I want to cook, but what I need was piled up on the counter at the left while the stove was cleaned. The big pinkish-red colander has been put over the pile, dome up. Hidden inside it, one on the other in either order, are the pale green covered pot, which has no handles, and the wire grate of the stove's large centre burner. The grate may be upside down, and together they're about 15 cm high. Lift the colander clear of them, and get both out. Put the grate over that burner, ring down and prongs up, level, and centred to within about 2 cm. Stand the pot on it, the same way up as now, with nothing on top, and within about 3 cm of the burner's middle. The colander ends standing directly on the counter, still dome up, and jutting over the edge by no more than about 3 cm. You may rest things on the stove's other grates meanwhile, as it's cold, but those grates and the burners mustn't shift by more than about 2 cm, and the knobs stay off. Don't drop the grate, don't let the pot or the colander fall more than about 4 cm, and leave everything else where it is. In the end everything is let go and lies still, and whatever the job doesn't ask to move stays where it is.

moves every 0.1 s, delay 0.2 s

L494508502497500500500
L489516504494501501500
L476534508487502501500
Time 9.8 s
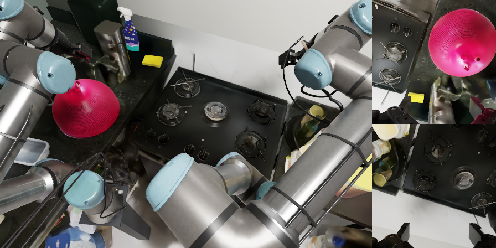C557 R588627390502587549400500504088 L406628399502588547400499506088

L464549512481503502500
L453565515475504502500
L444576517471504502500
L441579518470504502500
L441580518470504502500
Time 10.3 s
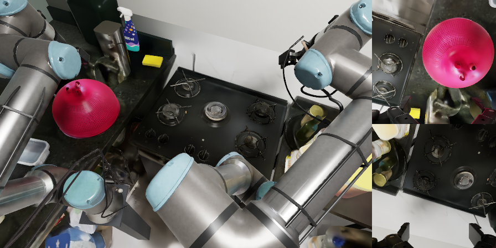C557 R588627390502587549400500504088 L398639401501594534400498508088

L449568515475504502500
L458556512479503502500
L471538508486502501500
L482523504491501500500
L490512502495501500500
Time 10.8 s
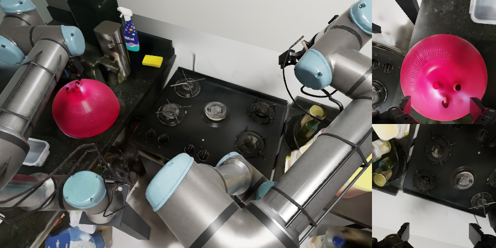C557 R588627390502587549400500504088 L382661406500600506401499513088

L495506501
L497502501
hold
hold
hold
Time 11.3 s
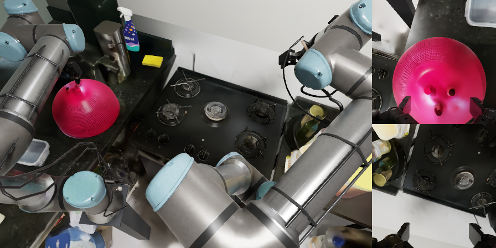C557 R588627390502587549400500504088 L379665407500600500401500514088

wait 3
L501508499
L500515499
L500527500
L500535500500501500500
L500538500
L500538500
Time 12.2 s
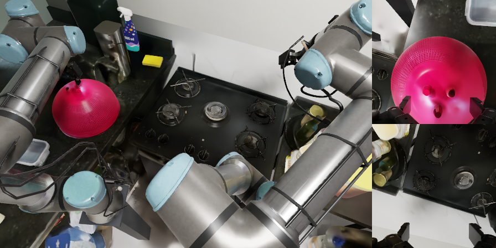C557 R588627390502587549400500504088 L379667407500600500401500514088

L500529499500501500460
L500520499500501500460
L500512499500501500460
L500507499
L500504499500500500460
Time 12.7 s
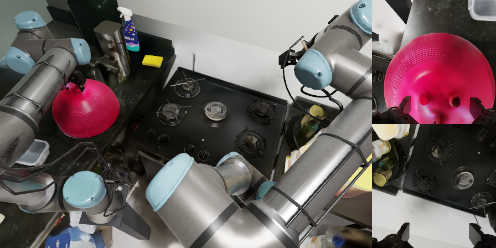C557 R588627390502587549400500504088 L379677407500600500401500515084

L500502499500500500460
L500495499500500500460
L500487499499500500460
L500470499
L500454500
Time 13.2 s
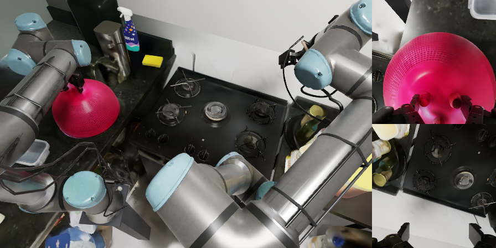C557 R588627390502587549400500504088 L379678407500600501401500515065

L500439500
L500429500
L500425500
L500424500
L500435499
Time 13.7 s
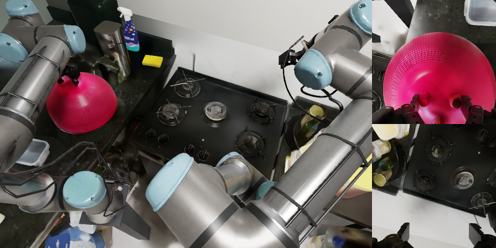C557 R588627390502587549400500504088 L379665407500600500401500515065

L500446499
L500463499
L500476499
L500487500
L500493500
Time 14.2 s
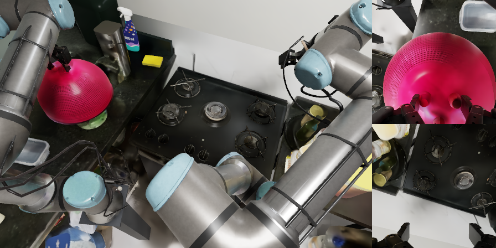C557 R588627390502587549400500504088 L379648407500600500401500515065

L500496500
L500498500
hold
hold
hold
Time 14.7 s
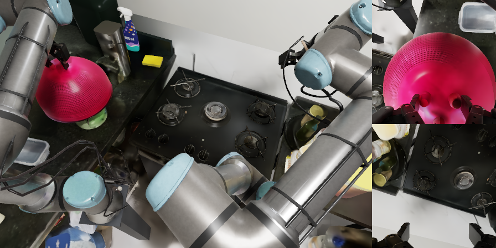C557 R588627390502587549400500504088 L379644407500600500401500515065

hold
R491502502499500501500 L490500502
R482504504498499502500 L481500503
R462509510496499504500 L458500507
R445514514494498505500 L439500511
R426518519492497507500 L419500515
R413521522490496508500 L405501517
R404523524489496509500 L396501518
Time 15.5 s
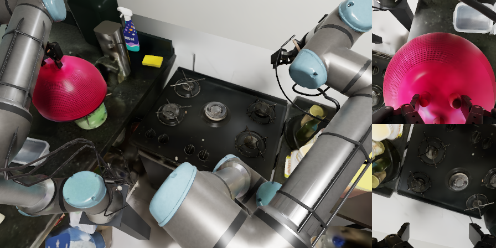C557 R580629392499588547400497503088 L370644408500600500401500515065

R399524525489496509500 L390501519
R396524526489496509500 L388501519
R394525526489496509500 L386501519
R393525526489496509500 L386501518
R393525526489496510500 L386501518
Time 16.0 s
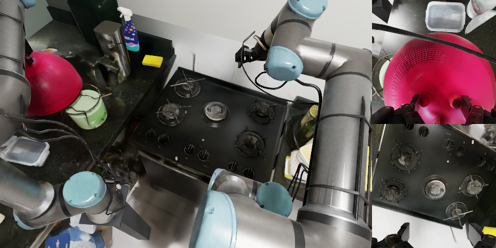C557 R552636398488592536401488500088 L340644414500600500401500515065

R393525526489496510500 L387508518
R393525526489496510500 L388515518
R393525526488496510500 L400537516
R393525526488496510500 L411557513
R393525526488496510500 L432578510
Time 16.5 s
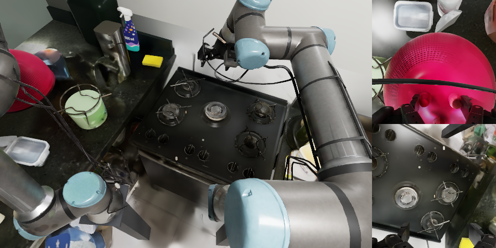C557 R520643406478594525403478497088 L306645419500600500401500515065

R393525525489496510500 L449593507
R393525525489496510500 L465595505
R393525526489496510500 L476593503
R397524525489496509500 L485577501
R402523524489496509500 L491562500
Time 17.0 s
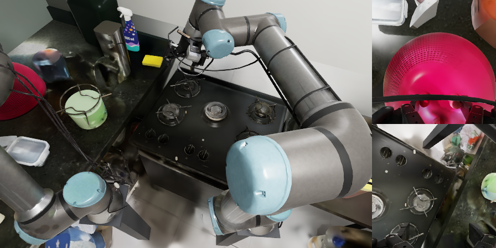C557 R488651413467594512405468497088 L286667422500600500401500515065

R418519520491497507500 L495548499
R433516516493497506500 L497539499
R455511510495498504500 L498527499
R472507506497499503500 L499518499
R485504503 L499510499
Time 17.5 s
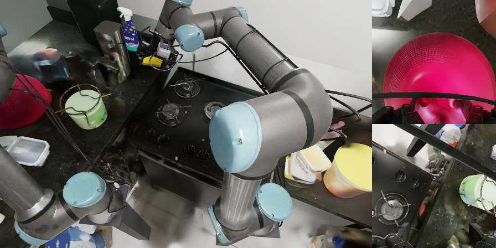C557 R461657419460591501409460497088 L283685422500600500401500515065

R492502502 L500506499
R496501501 L500504499
R498500501 L500503499
L500503499
L500503499
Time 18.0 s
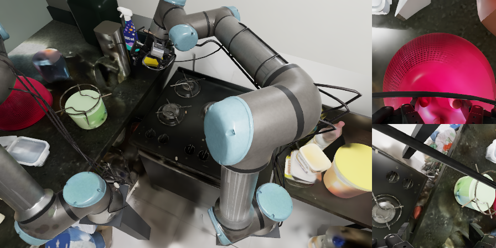C557 R456658420458591499409458497088 L283688422500600500401500515065

L500503499
L500503499
L500503499
L500503499500500500523
L501503499500500500523
L501503499500500500523
L501502499500500500523
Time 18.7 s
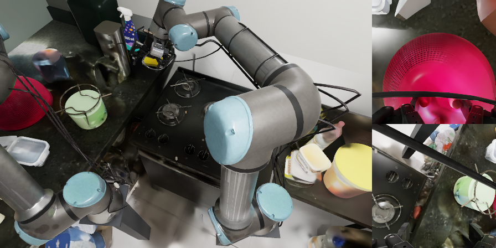C557 R456658420458591499410458497088 L283688422500600500401500515065

L501493499500500500523
L500483500500500500509
L503463498
L506445497501499500500
L529449488505493498492
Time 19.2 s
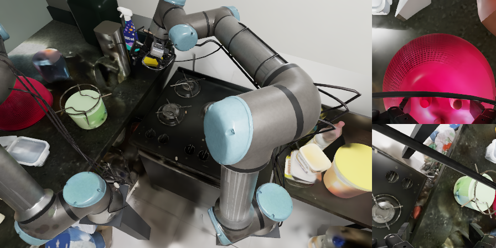C557 R456658420458591499410458497088 L283687422500600500401500515088

L551459480509487495492
L572478472513482493484
L587494467516479492484
L595505464517477491480
L598511462518476491485
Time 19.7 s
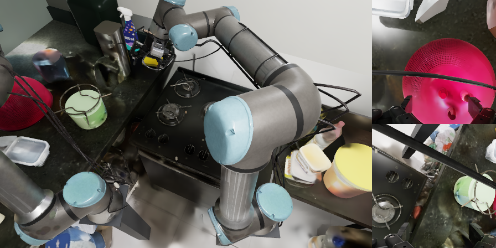C557 R456658420458591499409458497088 L293675418503600507400502506082

L600514461518475491480
L600515461518475491485
L600516461518475491480
L600516460518476490485
L595516462517477491482
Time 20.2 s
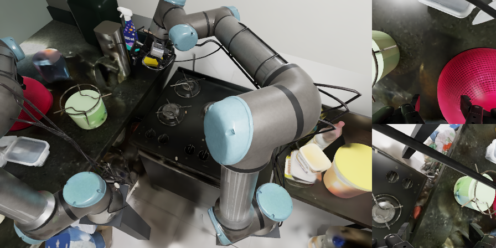C557 R456658420458591499409458497088 L321677407507596526402512482062

L590515464517478491487
L575513470514482493487
L561511475511485494491
L541507483508490496494
L526505490505494497500
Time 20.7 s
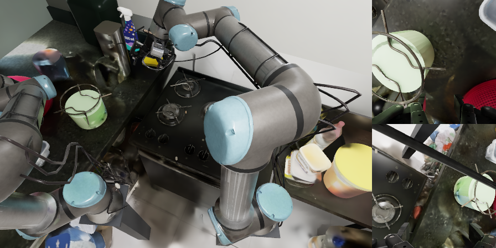C557 R456658420458591499409458497088 L347681398506590543410523464046

L514503495502497499500
L507502498
L504501499
L502501500
hold
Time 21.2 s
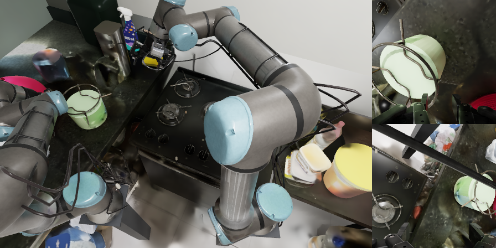C557 R456658420458591499409458497088 L357683394505587550414529458040

hold
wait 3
L500505503
L501511506
L502520512
L503528516
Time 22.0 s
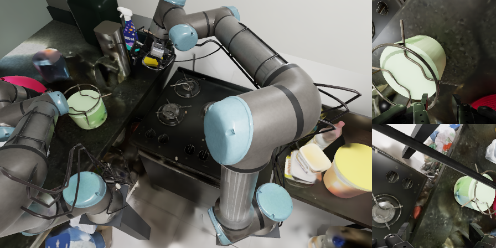C557 R456658420458591499409458497088 L357683394505587549414529458040

L504534519
L504537521
L504535519
L504532517
L503523512500500499460
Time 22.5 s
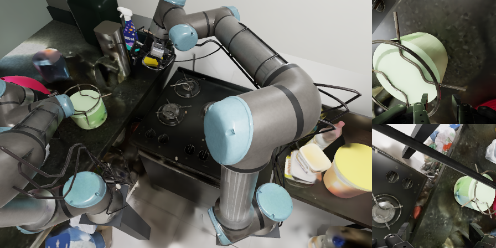C557 R456658420458591499409458497088 L358691399505587549414529458040

L502515508500500499460
L501508504500500499460
L501504502
L501502501500501500468
L500501501500500500482
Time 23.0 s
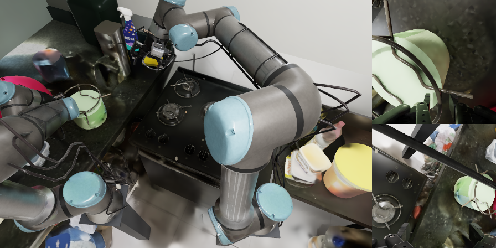C557 R456658420458591499409458497088 L359698402505587549414529458025

L500493500500500500490
L500486500500500500490
L500472499500500500490
L500459500
L500457500
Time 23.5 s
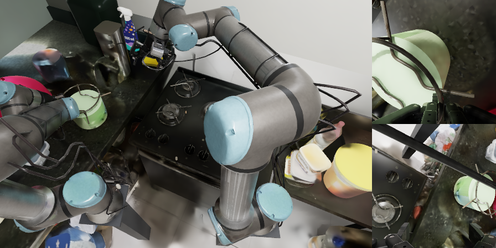C557 R456658420458591499409458497088 L359698402506587549414529458010

L500459500
L500469500
L500479500
L500487500
L499492500
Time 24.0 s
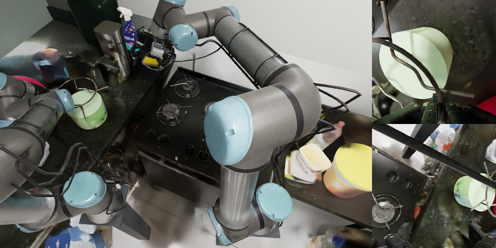C557 R456658420458591499409458497088 L359687402506587549414529458010

L499495500
L499497500
hold
hold
hold
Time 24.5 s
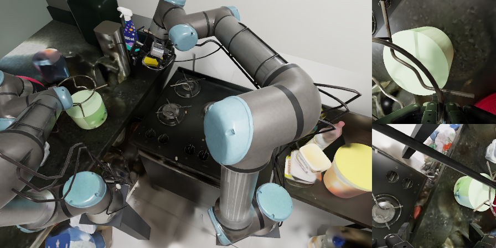C557 R456658420458591499409458497088 L359685403506587549414529458010

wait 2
R501497501504496501500 L509500499497497496490
R503494501507492503500 L518499498495495492490
R506486502516484507492 L540497496488489483490
R509479503523477510492 L560494496483484475490
R512472504530470513486 L579490494478479467490
R514467505535466515486 L593486492474475462490
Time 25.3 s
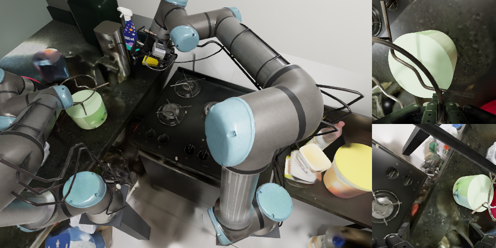C557 R456657420455589501411456489088 L363684402509588546418533453010

R515465505537463516483 L602481492472473459490
R516463505539461517487 L607478492471472458490
R516462505540461517483 L609474493470472458490
R516462504541460517486 L609471495470472458490
R516462504541460517483 L609467497471473459490
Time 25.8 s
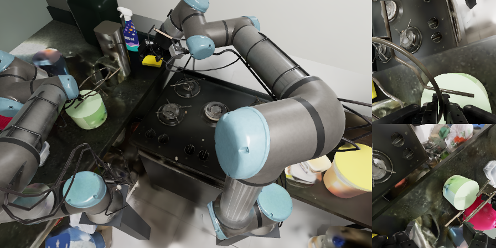C557 R460648422439578511431454444072 L390680401535589530450545426010

R516461504541460518487 L608464499471473459490
R516462504540461517485 L607461501471474459490
R515464504538463517488 L606459502472474459490
R513469503532469514488 L600458504473476461490
R511473503527474512492 L594459504474477463490
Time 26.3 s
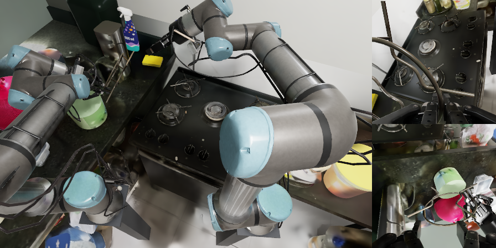C557 R465636424420560510470476408055 L422670402565573522493534406010

R508482503518483508494 L578465504478482470490
R505489502511490505500 L563471503482486475490
R503494501506495503500 L543480501488491483490
R502497501503497502500 L527488499492495490490
L515494499496497494490
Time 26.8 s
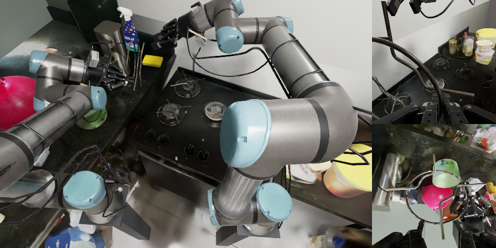C557 R467629424413548503495497400045 L446660404581553524522510403010

L508498498498499497490
L504500499
L503500499
L502501499
hold
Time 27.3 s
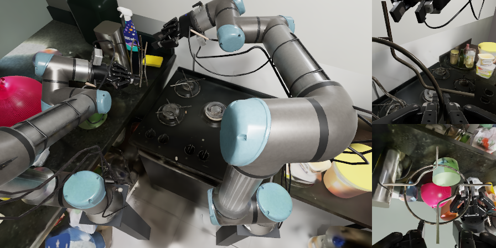C557 R468629424412547502498500400045 L452656404585547525527502404010

hold
hold
hold
hold
R491505500500499499500
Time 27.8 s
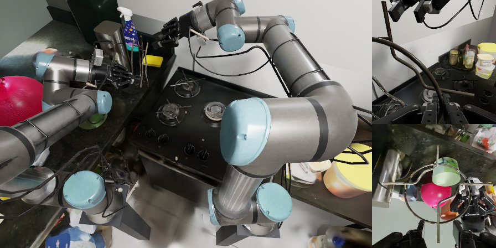C557 R468629424412547502498500400045 L453657404585546525527502404010

R482509500500498498500
R469515500499497498500
R460519501499496498500
R458521500500497499500
R459521500
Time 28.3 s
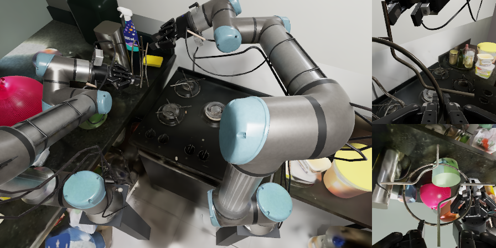C557 R466630425412547501499500400045 L453657404585547524527502404010

R469516500500499500460
R479511499500499500460
R488508499500500500460
R494505499
R497503499500500500463
